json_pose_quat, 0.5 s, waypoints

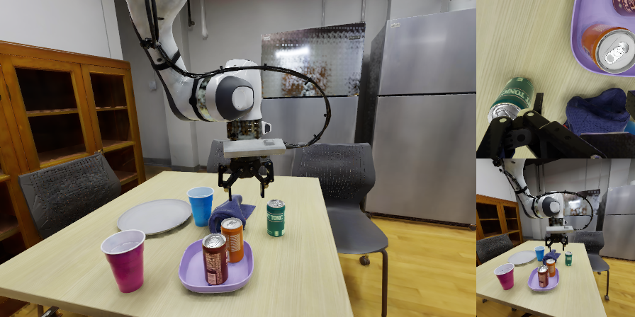R 556 -189 159, 3 1 -100, -34 94 0, 85. Camera -16 -301 427, 94 22 -26, 21 -98 -4
{"arm": {"position": [0.556, -0.189, 0.159], "rotation": [0.015, -0.174, 0.985, 0.001], "gripper": 0.085}}

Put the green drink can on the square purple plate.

{"arm": {"position": [0.646, -0.261, 0.126], "rotation": [-0.003, -0.175, 0.984, 0.002], "gripper": 0.088}}
